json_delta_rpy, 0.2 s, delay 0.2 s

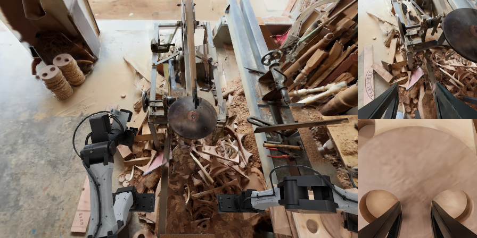R -70 -604 110, -6 -20 -98, -95 31 -1, 39. L 254 242 225, 68 -23 -70, -25 -96 7, 49. Camera -89 41 923, 49 0 -87, 1 -100 1

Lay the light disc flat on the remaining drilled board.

{"right": {"grip": 0.00}, "left": {"position": {"x": 1.8, "y": 5.2, "z": 1.9}, "rotation": {"roll": 1.0, "pitch": 0.0, "yaw": 0.0}, "grip": 0.51}}
